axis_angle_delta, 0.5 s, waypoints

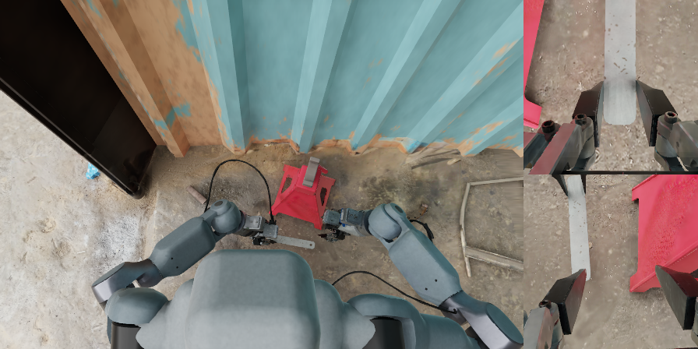R 296 -202 171, 11 48 -87, 98 -21 1, 60. L 268 -51 80, -8 -54 -84, -99 14 0, 27. Camera 46 -10 1537, 30 1 -95, 1 -100 0

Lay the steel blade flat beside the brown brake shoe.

right position: -4.7 3.9 -6.7; rotation: -0.96 0.22 0.16 15.5; gripper: 5.3
left position: 0.0 0.0 0.0; rotation: -0.20 -0.40 0.89 0.1; gripper: 0.0
